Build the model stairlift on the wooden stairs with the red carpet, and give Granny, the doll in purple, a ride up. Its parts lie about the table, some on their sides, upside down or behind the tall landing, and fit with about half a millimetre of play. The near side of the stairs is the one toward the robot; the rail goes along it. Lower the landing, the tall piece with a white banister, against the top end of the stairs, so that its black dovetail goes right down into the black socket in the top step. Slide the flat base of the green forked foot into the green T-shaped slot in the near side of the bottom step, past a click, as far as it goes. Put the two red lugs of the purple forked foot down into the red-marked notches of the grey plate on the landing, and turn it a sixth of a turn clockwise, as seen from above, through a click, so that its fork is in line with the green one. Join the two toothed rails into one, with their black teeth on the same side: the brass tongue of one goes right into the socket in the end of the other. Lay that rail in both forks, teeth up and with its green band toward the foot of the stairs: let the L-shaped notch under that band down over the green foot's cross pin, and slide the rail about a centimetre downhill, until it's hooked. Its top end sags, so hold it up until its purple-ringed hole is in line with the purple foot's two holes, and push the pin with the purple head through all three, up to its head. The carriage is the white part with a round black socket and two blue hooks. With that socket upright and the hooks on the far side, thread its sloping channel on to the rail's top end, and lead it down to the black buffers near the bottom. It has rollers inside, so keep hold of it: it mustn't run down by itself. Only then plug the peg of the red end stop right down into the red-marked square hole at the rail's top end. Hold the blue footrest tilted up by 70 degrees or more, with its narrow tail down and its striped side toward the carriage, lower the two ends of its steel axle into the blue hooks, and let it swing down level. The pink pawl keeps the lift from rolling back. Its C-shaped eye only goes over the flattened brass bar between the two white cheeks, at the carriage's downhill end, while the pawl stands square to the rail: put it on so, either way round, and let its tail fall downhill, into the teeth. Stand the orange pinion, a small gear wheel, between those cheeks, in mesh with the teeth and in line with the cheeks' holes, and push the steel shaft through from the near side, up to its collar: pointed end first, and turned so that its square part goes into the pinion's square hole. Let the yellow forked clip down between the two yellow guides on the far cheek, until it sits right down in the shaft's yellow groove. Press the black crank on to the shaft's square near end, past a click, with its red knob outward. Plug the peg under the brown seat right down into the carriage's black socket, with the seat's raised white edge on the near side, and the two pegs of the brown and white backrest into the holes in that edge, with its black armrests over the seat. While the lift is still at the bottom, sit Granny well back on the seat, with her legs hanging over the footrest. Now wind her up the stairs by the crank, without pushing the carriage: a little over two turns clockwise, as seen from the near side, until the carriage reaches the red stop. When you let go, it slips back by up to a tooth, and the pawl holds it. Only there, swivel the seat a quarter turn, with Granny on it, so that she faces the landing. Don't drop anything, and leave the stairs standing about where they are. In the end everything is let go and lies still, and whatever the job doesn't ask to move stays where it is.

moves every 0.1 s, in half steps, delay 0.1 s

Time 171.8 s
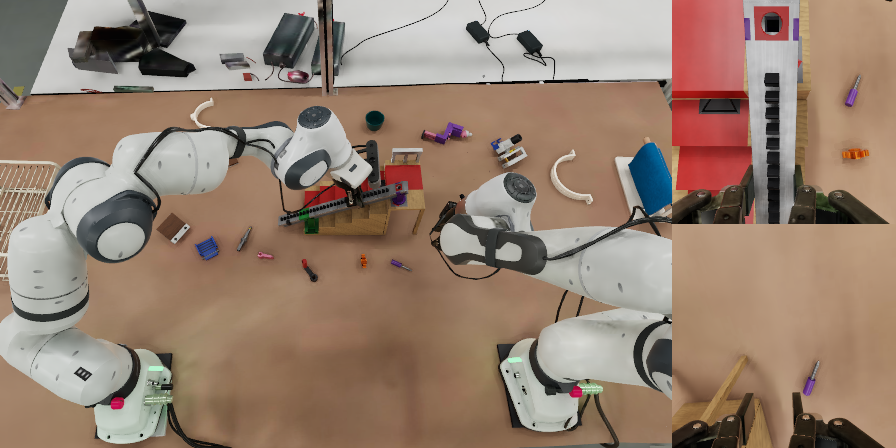C564 R562768373475596514482509402035e618633283 L515763400531595497501496400033e401659338

R428556473492530514500
R428552475492528514500
R426554476490524513500
R427552481490522513500
R433548487491520511500
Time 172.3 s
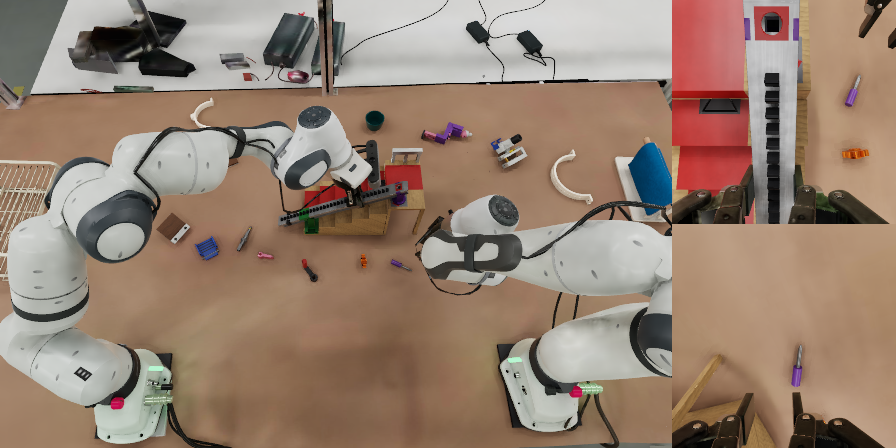C564 R554776368471594516467506406035e615633293 L515763400531595497501497400033e401658338

R440544491492514509500
R451542496493506508500
R461538499494502506500
R466534503
R467530504
